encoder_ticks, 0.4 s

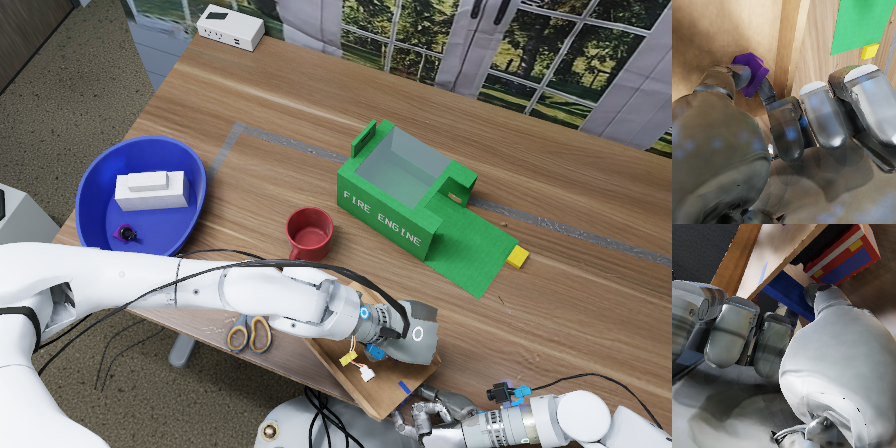R joints 15 -52 -130 -86 -142 -50 -42, 328 -21 43, 45 89 -13, 89 -45 3, 7, tips -50 -153 229, -49 -168 230, -23 -142 136, -2 -144 133, 17 -151 126. L joints -4 60 86 -131 47 -13 -31, 379 4 103, 29 19 -94, 52 -85 -2, 6, tips -72 155 214, -73 170 216, -45 148 126, -24 150 123, -4 157 116. Camera 111 14 1034, 43 16 -89, 35 -94 0
2217,1455,572,1067,429,1483,1575,7,-50,-153,229,-49,-168,230,-23,-142,136,-2,-144,133,17,-151,126,2004,2736,3024,553,2585,1899,1693,6,-72,155,214,-73,170,216,-45,148,126,-24,150,123,-4,157,116

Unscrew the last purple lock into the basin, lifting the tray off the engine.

2216,1463,573,1064,426,1486,1574,0,-50,-153,230,-49,-168,230,-23,-142,136,-2,-144,133,17,-151,126,2083,2719,3021,450,2633,2180,1554,0,-72,155,214,-73,170,216,-45,148,126,-24,150,123,-4,157,116
